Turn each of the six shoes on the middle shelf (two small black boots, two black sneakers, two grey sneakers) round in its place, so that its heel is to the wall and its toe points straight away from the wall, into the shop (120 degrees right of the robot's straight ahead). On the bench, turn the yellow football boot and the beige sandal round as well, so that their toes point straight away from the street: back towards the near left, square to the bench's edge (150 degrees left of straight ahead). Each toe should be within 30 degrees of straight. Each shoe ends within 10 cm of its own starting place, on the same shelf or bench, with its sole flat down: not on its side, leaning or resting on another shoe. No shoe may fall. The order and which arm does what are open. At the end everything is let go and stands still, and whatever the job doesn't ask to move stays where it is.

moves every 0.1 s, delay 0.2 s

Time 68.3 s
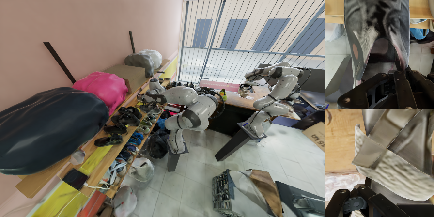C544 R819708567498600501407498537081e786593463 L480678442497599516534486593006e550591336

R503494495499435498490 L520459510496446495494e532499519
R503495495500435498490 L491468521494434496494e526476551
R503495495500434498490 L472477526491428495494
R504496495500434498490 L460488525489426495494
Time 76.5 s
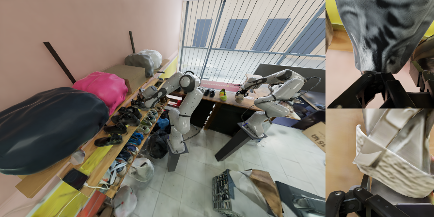C544 R820735562500600501586501450089e810605462 L417676454429568518479503402036e552585404

R482422495498497500500e478467470 L549458484503499517500
R465426494498497500500 L555461473501500509500
R453432493498497500500 L559464464499501501500
R444438492498497500500 L563472456497503492500
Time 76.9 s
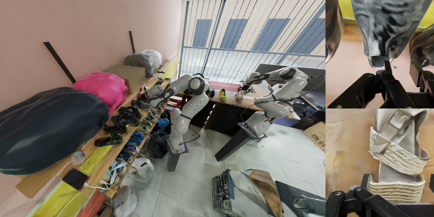C544 R816717564500600502586501448089e805598457 L428667453423560520477502403036e569590397

R441442490498497499500 L566477453495505488500
R461459488498498498500 L549486465496504491500e559559445
R481476487498499498500e483487487 L530493477498503496500e538544471
R498490488e495494491 L513499487
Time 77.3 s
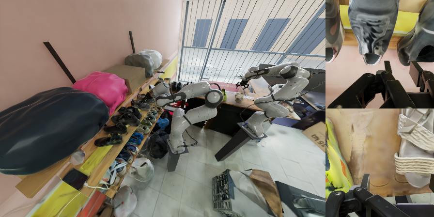C544 R799699565498600502587502450089e796590452 L444659442428567520474501403036e590602379

R504498490 L503504492
R505500492 L500506498
R503499495 L499506500
R500498497 L499505501
